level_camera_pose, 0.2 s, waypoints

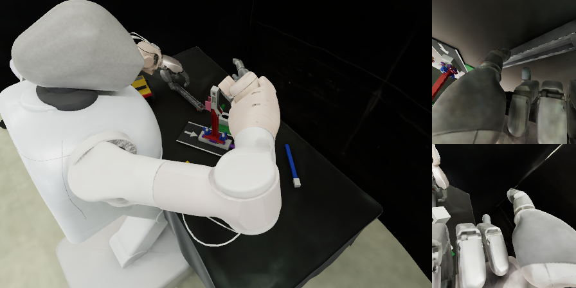R 50 586 748, -43 -11 90, -2 -99 -12, 54, tips -53 -65 201, -49 -130 201, -22 -78 97, -3 -80 91, 16 -85 80. L -176 918 1046, 19 95 -23, 77 0 64, 37, tips -46 75 197, -45 121 197, -25 78 97, -3 80 93, 15 86 83. Camera 950, -1 79 61, 100 1 0
R513646437457489590498401488054t500500500i500500500m500500500r500500500l500500500 L456729512519595477577500564037t500500500i500500500m500500500r500500500l500500500

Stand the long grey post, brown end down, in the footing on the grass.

R512646437457489590499401488057t500499500i500501500 L456731511519595477577500564036
